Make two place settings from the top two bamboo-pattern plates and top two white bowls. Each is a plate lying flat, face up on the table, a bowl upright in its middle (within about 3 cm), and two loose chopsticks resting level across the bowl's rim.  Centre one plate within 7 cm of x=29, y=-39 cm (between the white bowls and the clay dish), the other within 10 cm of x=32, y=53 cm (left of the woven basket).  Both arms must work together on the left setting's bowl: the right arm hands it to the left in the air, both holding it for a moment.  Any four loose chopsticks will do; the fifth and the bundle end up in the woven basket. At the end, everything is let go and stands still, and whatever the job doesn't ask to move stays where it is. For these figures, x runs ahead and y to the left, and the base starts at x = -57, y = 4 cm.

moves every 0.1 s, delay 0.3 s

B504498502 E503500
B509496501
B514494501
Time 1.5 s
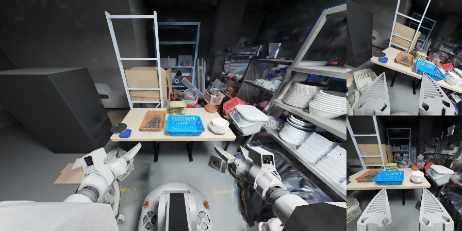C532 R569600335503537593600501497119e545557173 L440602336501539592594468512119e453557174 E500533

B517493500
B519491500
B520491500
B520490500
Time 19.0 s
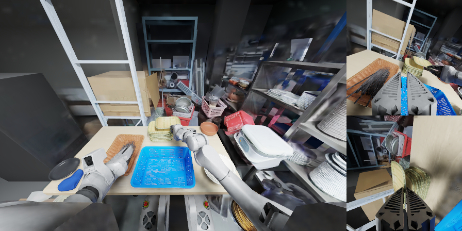C533 R496625397462545581504588453008e569605254 L442607335500539592594468513018e451561172 E500533

R538504491500496499493
R524507491500496498493
R523506491500496498493
R530504490500496500493
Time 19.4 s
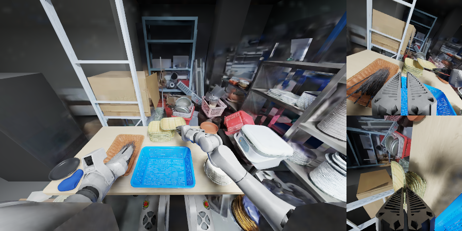C533 R507625395458545579506588453008e579603251 L442607335500539592594468513018e451561172 E500533

R537505490500496499493
R523508490499497499493
R524507490499497499493
R531506490499496500493
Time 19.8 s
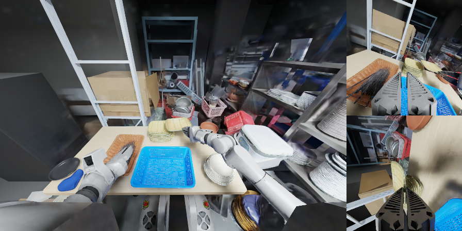C533 R520626392454544577509589454008e591600247 L442607335500539592594468513018e451561172 E500533

R538507490499495499493
R524509490499496498493
R524508491499497498493
R531505490499496500493
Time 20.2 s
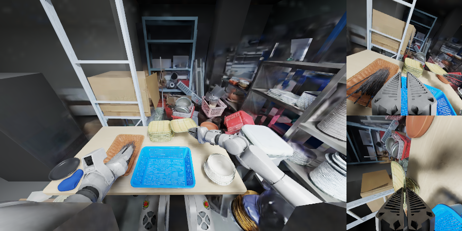C533 R532626389450544575510589455007e600596244 L442607335500539592594468513018e451561172 E500533

R538506490500496500493
R524508490499497499493
R524508490499497499493
R532504490499496500493
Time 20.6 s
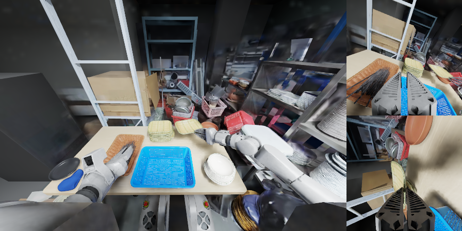C533 R543626387447544572513589456007e607590242 L442607335500539592594468513018e451561172 E500533

R539506489499496499493
R525506491499497499493
R524505491499497500493
R531502491500496500493
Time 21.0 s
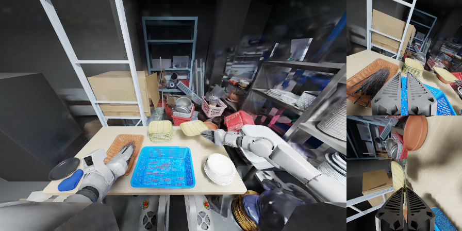C533 R555627384444544570515589456007e613586241 L442607335500539592594468513018e451561172 E500533

R538504491500496499493
R525503493
R525504494499497500493
R530506493500496501493
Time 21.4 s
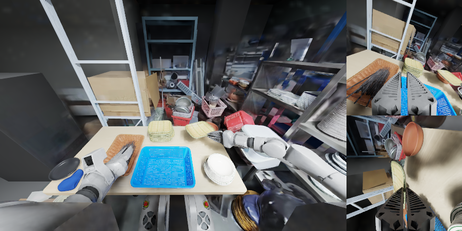C533 R564628381441544568517589457007e616582241 L442607335500539592594468513018e451561172 E500533

R536510492500496500493
R523506494
R516513496
R515526494500498500493
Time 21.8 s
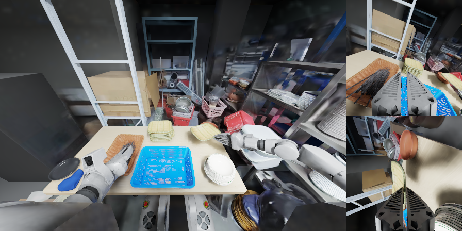C533 R577632378437545564519588457007e619579245 L442607335500539592594468513018e451561172 E500533

R512524494
R506520499
R501529498
R499525497
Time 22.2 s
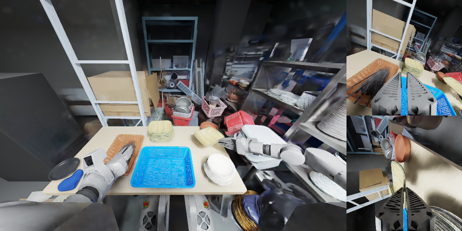C533 R584640375436546562521588457007e618580250 L442607335500539592594468513018e451561172 E500533

R497522499
R497531497
R496526497
R497519500
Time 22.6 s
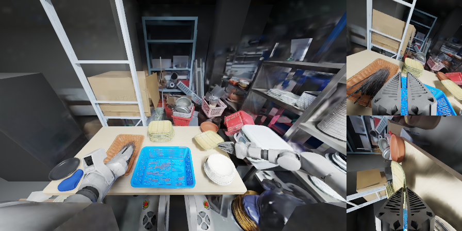C533 R585650375436545562521588458007e614583254 L442607335500539592594468513018e451561172 E500533

R497524499e493502516
R499522499e494501516
R504511504
R503504504
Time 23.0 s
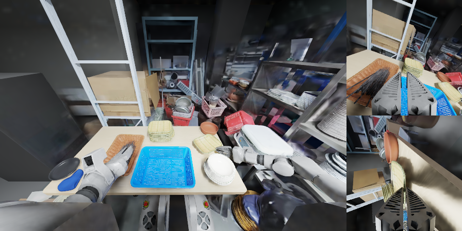C533 R584659374436545562521588458007e611586258 L442607335500539592594468513018e451561172 E500533

R501503500
R501499500500499500514
R500498499500499500513
R508493491499500500511
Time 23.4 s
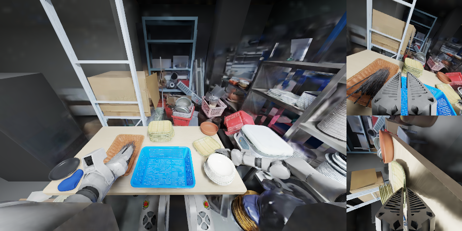C533 R584665373436545562521588458007e609586262 L442607335500539592594468513018e452561172 E500533

R517489482
R522489474
R522488472
R522478473498501498500e527475465
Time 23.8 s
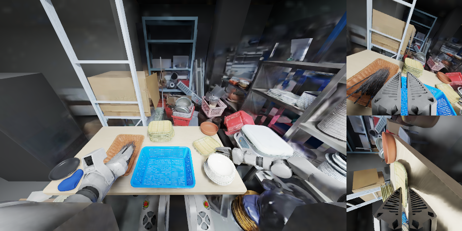C533 R585663374436544563520589459019e610586262 L442607335500539592594468513018e451561172 E500533

R522470472497502496500e532465455
R524470469495502493500
R520470466493502493500
R512475457492502492500
